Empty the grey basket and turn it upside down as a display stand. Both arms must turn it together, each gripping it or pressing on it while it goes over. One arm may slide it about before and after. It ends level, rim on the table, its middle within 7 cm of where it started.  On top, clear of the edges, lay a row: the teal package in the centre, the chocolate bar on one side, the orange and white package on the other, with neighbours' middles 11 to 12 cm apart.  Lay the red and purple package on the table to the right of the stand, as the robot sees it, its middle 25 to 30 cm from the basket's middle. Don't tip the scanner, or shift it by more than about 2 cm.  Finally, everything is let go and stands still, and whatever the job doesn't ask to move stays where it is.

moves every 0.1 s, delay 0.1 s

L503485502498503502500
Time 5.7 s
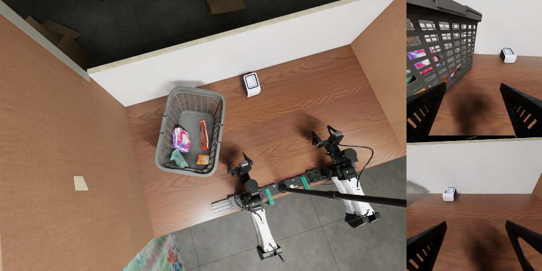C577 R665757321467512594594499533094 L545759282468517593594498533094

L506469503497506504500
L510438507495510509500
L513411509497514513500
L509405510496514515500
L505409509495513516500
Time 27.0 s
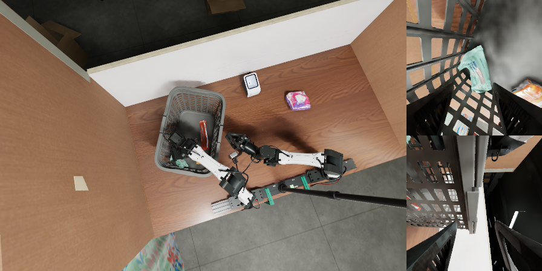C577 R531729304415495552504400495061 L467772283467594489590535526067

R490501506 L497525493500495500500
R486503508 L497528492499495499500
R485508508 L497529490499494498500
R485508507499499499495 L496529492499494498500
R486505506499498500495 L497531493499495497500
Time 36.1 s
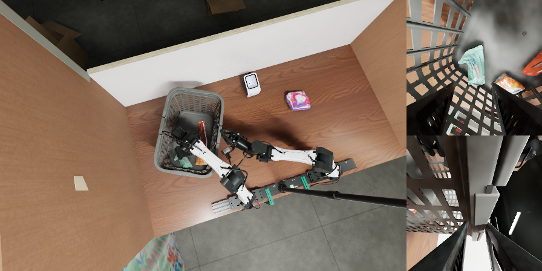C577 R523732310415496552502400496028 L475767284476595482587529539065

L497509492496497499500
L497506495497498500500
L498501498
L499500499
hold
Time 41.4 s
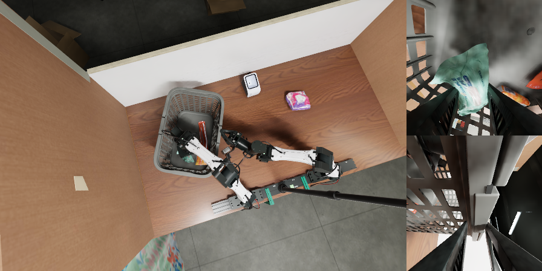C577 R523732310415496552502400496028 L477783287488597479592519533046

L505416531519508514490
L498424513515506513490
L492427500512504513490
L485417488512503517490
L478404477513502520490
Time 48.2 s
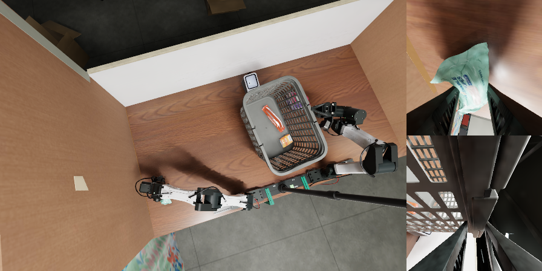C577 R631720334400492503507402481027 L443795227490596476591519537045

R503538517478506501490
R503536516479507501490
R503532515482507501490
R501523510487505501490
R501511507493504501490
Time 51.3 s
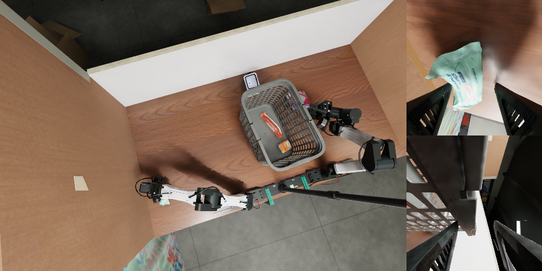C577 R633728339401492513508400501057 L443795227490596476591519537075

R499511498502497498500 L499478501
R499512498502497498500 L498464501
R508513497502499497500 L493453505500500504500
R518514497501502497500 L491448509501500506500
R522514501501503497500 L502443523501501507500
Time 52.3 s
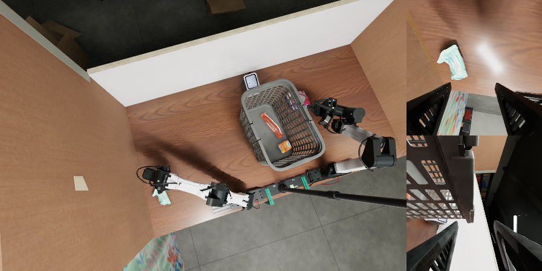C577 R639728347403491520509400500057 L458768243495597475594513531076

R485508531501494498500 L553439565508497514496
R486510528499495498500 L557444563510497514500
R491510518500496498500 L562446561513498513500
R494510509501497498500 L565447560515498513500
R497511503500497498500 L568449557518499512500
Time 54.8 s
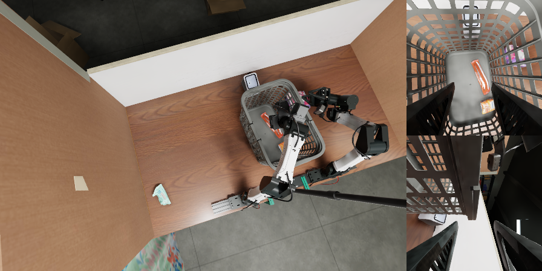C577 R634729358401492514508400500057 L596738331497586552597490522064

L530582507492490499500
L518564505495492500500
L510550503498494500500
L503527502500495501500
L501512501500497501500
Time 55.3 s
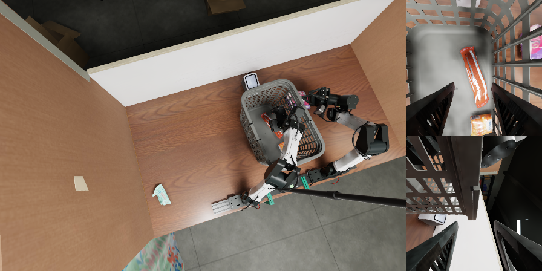C577 R634729358401492514508400500057 L607770334496591540594490532064

L501505501
L501504501
L502504501
L502504501
L501503501
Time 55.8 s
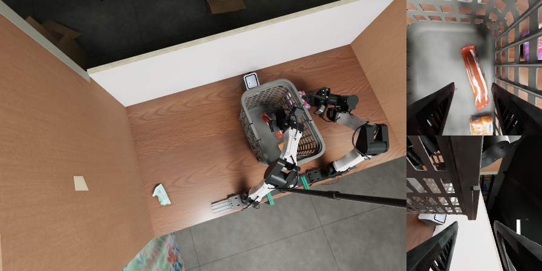C577 R634729358401492514508400500057 L607772334495592540594491533064

L501502501
hold
hold
hold
hold
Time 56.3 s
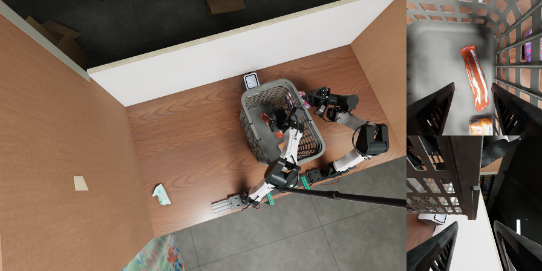C577 R634729358401492514508400500057 L608772334494591541594491534064

L503511501499501499500
L505521501497503499500
L507532499493505499500
L509537497491507498500
L509533498492507497500
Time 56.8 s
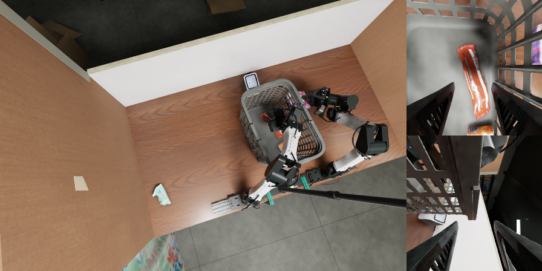C577 R634729358401492514508400500057 L609779336494592539594492534064

L508528499494506497500
L506521499496505497500
L504517498497504498500
L502515496497504499488
L501514495497503499488
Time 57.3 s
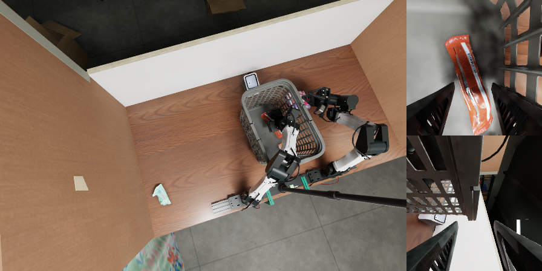C577 R634729358401492514508400500057 L611787337497593536595491531061

L501511495497503499494
L501507496497503499500
L501504497497503499500
L501504497497503499500
L502503497498503499500
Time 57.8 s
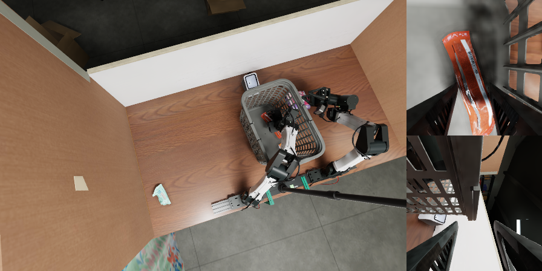C577 R634729358401492514508400500057 L611789336497593535595492530053

L502503497498502499500
L501503498
L500503498
L499503499
L499502499
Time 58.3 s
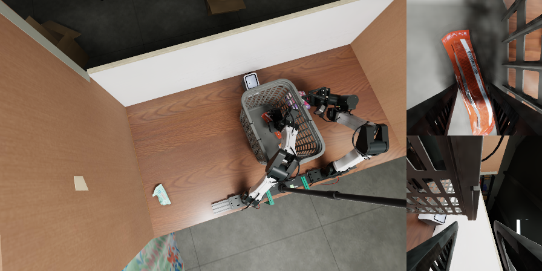C577 R634729358401492514508400500057 L611789336498594535596491528053

L499502499
L499502499
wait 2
L499501500500500500492
L499501500500500500492
L499501500500500500484
L499501500500500500484
L499501500500500500484
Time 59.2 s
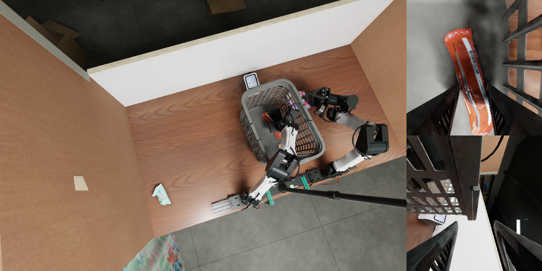C577 R634729358401492514508400500057 L611789336499594534596491528044

L499502499500500500484
L499502500500500500492
L499502499499500500492
L496486497500499499492
L494470495
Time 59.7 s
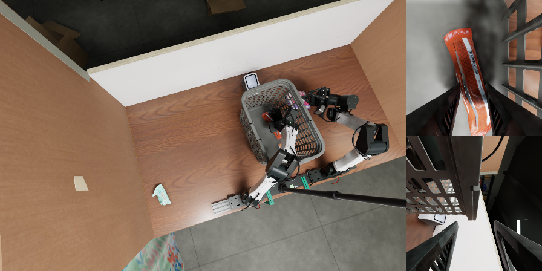C577 R634729358401492514508400500057 L611789336499594534596491528042

L485441492502496494490
L478413493506494490490
L476385497515492484484
L477367499522492481484
L481360495525493479484
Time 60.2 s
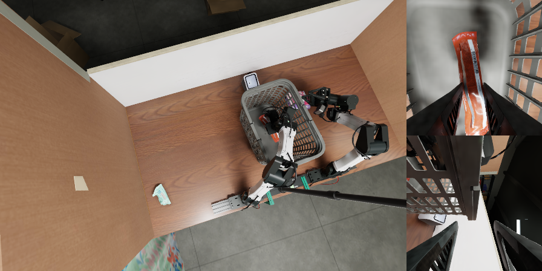C577 R634729358401492514508400500057 L602773328502596528593488534034

L483362492526493478492
L481371489526493480492
L477378483526493481492
L469392477524492484490
L463402472522491486490
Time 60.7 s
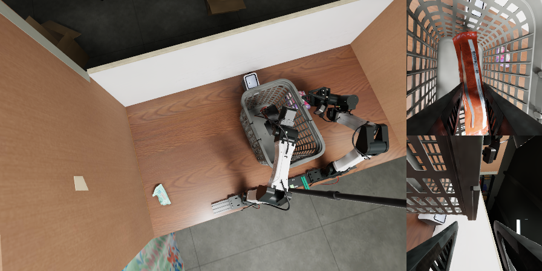C577 R634729358401492514508400500057 L591733324517585551584461537034

L454415465520489489490
L449424461519488492490
L443438455517486495490
L440450451514484498490
L435471446509482503490
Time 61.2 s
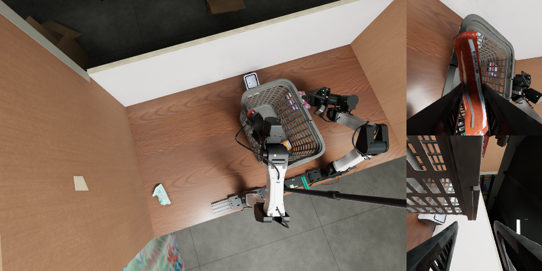C577 R634729358401492514508400500057 L568712312514574565571446546034

L432490442504480506490
L431508440498478508490
L432517439495478509490
L435526437492478509490
L438531436490478509490
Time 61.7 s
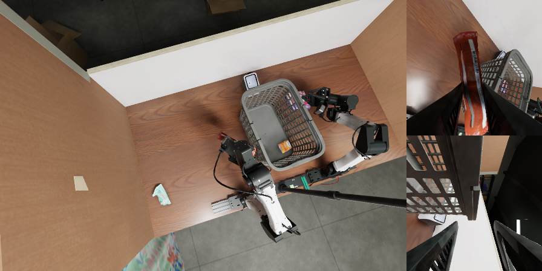C577 R634729358401492514508400500057 L536718289488579560551453572034

L443534434488479507490
L445536432486479506490
L447536430486480506490
L448537429486481506490
L451540427487482504490
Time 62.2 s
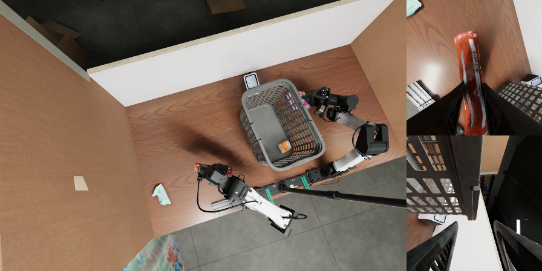C577 R634729358401492514508400500057 L511739261474590536519468593033

L455543425487483503490
L460544423487484502490
L464544422488486502490
L468547423489488503490
L472549425490491503490
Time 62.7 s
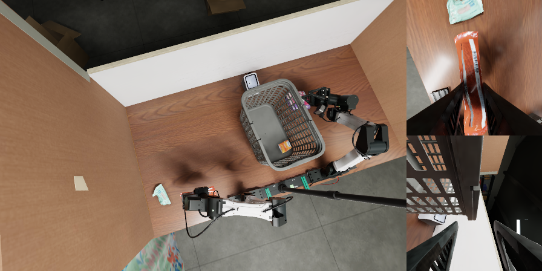C577 R634729358401492514508400500057 L492762229470594515490481598033

L480548439491495502490
L486545452492498502490
L492536471494501503490
L495529481495501503490
L496512490496501504490
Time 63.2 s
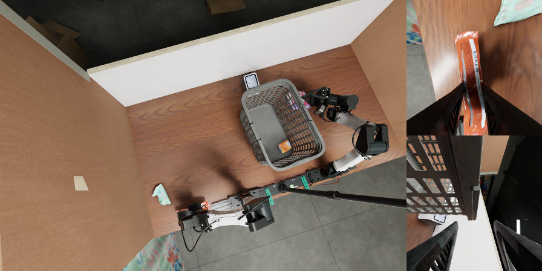C577 R634729358401492514508400500057 L486787209470595507481487597033

L495499493496501504490
L493489494496500505490
L491487493496500505490
L491487493496500505490
L491487493496500505490
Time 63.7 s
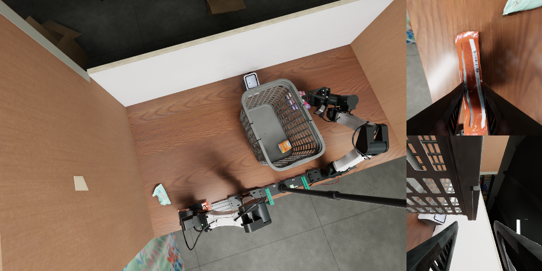C577 R634729358401492514508400500057 L487791208471595507482487597032

L491488494496499505490
L492488495497499505490
L493488496498499504490
L494490498499500503490
L495493499
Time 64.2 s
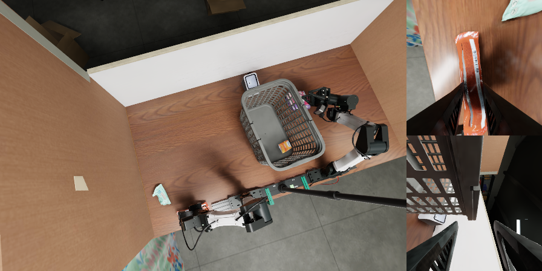C577 R634729358401492514508400500057 L486790207468595505482489598032

L496496499
L498497500
L499498500
hold
hold
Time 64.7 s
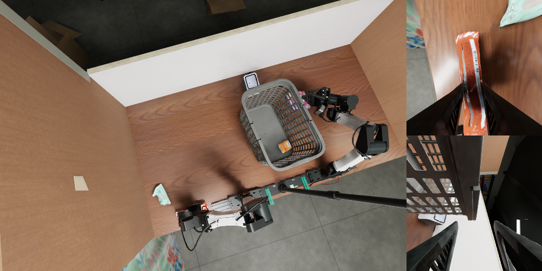C577 R634729358401492514508400500057 L484788207467594504482489598032

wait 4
L500506500
L500512500
L501517500
L505525501
L511529503501500495490
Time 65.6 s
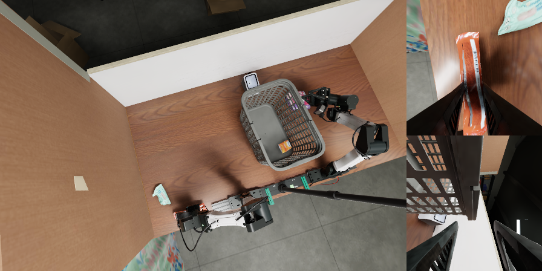C577 R634729358401492514508400500057 L481787206462592503483490598031

L515532504502500493490
L515526504502500493540
L513522504502500494540
L513520504501500494527
L513520504501500494505
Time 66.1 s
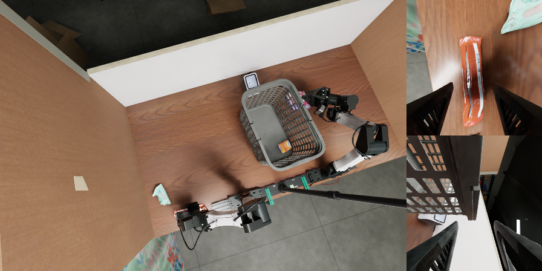C577 R634729358401492514508400500057 L481790206462592503483490598071

L514520504502500494500
L514520504502500494500
L511516503501500495500
L506509502
L502500501
